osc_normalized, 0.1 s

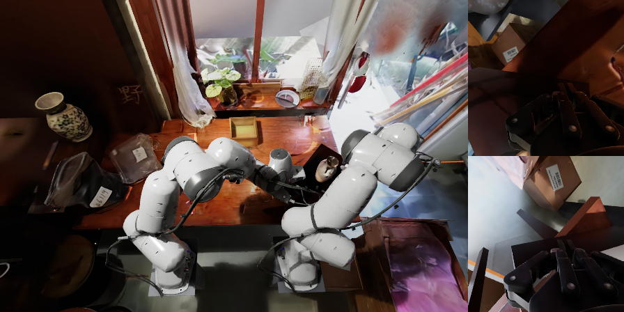R 299 -666 69, -27 29 -92, -68 62 40, 11. L 256 -274 68, -15 -28 -95, 63 72 -31, 10. Camera -198 0 1203, 52 0 -85, -2 -100 -1

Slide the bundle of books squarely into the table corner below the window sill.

[0.004, 0.002, 0.008, -0.002, 0.002, -0.005, 0.76, 0.005, 0.007, 0.004, 0.005, 0.001, -0.005, 0.76]
